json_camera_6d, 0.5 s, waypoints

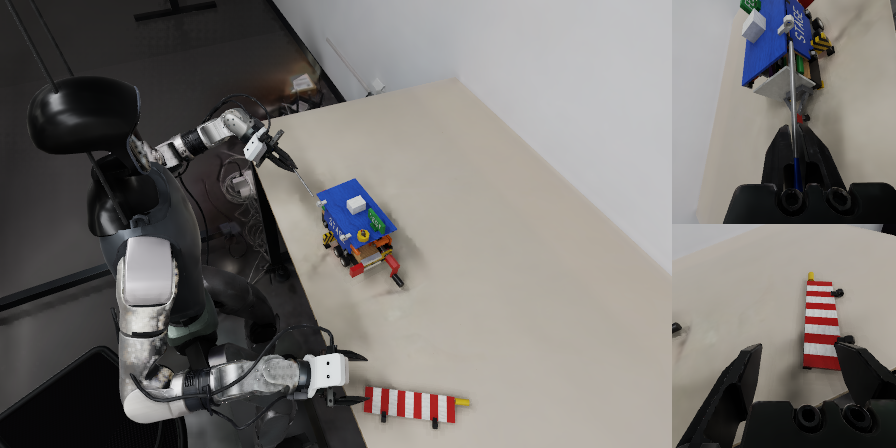R 47 276 732, 91 18 37, 2 88 -47, 59. L -106 -134 980, 78 61 17, -62 70 34, 4. Camera 792, 0 -64 -77
{"right": {"position": [0.047, 0.276, 0.732], "rotation": [0.411, -0.438, -0.799, 0.017, 0.881, -0.473], "gripper": 0.059}, "left": {"position": [-0.106, -0.134, 0.980], "rotation": [-0.089, 0.370, -0.925, -0.623, 0.704, 0.342], "gripper": 0.004}}

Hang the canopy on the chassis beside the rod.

{"right": {"position": [0.028, 0.309, 0.732], "rotation": [0.476, -0.396, -0.785, -0.112, 0.858, -0.501], "gripper": 0.060}, "left": {"position": [-0.106, -0.134, 0.980], "rotation": [-0.088, 0.372, -0.924, -0.623, 0.703, 0.342], "gripper": 0.000}}
